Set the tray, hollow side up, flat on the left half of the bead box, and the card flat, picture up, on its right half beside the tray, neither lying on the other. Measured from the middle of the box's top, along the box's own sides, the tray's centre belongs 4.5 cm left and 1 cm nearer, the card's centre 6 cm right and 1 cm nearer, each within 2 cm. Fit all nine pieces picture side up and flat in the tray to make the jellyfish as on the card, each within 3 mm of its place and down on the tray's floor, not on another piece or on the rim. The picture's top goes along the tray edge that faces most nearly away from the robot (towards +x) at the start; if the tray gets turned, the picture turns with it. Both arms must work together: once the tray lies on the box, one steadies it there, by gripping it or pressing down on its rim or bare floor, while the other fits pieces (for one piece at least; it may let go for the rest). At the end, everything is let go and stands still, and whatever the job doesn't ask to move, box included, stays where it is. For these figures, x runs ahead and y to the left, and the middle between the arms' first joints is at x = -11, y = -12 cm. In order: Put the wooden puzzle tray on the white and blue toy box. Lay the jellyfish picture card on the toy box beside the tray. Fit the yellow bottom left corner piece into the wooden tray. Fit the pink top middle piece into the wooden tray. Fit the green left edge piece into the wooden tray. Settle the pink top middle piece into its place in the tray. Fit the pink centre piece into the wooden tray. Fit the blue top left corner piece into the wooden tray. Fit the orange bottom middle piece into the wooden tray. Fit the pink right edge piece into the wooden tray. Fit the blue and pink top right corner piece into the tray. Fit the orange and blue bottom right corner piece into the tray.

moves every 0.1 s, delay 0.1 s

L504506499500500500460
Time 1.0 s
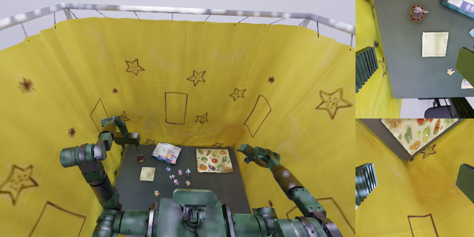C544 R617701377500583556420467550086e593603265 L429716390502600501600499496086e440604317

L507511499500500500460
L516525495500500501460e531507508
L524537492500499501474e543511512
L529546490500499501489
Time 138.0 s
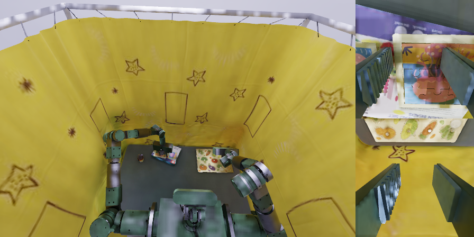C544 R591730404501576564400501501044e575611303 L481773414500600499401500516062e427653371

R500500500500500500531 L525464497501500500513
R501500500500500500515 L533465495
L537470495
L528480496
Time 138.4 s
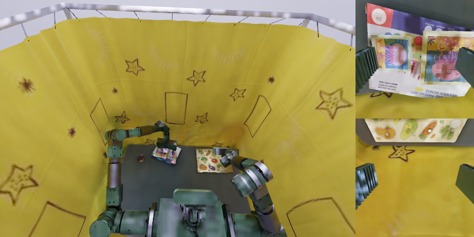C544 R591730404501576564400501501085e575611303 L492760412500600500401500516085e432647368

L516488498
L507495499
L502499500
Le504498498
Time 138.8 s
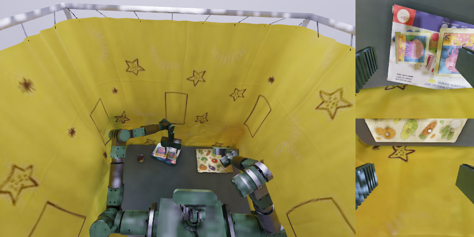C544 R591730404501576564400501501085e575611303 L498755412500600500401500516085e437646367

hold
hold
hold
hold
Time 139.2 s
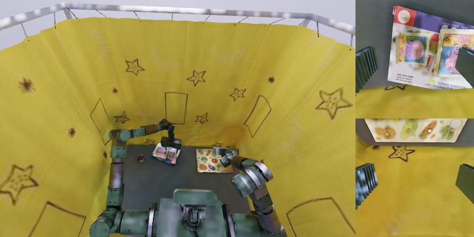C544 R591730404501576564400501501085e575611303 L498755411500600500401500516085e438645367

hold
hold
hold
hold
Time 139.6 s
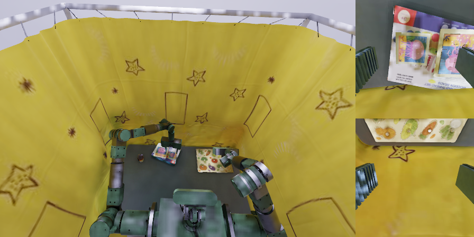C544 R591730404501576564400501501085e575611303 L498755411500600500401500516085e438645367

hold
hold
hold
hold
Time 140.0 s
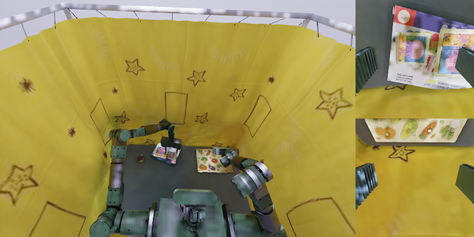C544 R591730404501576564400501501085e575611303 L498755411500600500401500516085e438645366

hold
hold
hold
hold
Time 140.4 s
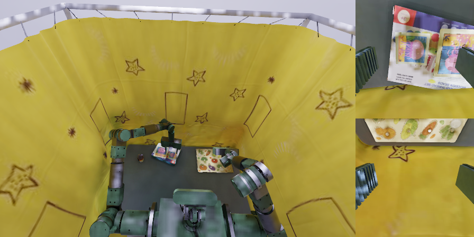C544 R591730404501576564400501501085e575611303 L498755411500600500401500516085e438645366

done
